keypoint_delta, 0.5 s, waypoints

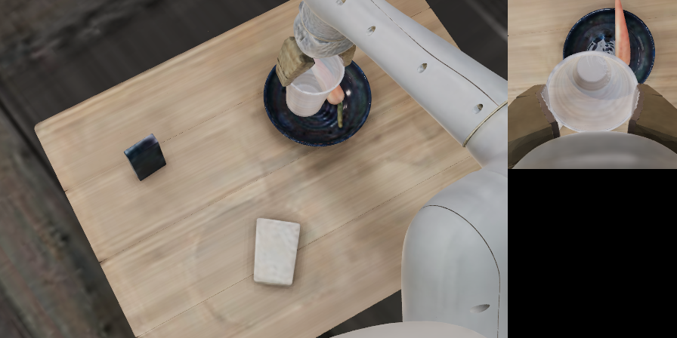R 98 1045 520, -5 100 -3, 92 6 39, 85. Camera 1238, 0 95 31, 100 0 0

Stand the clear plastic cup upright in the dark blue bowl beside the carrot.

R502533502503499501495499498
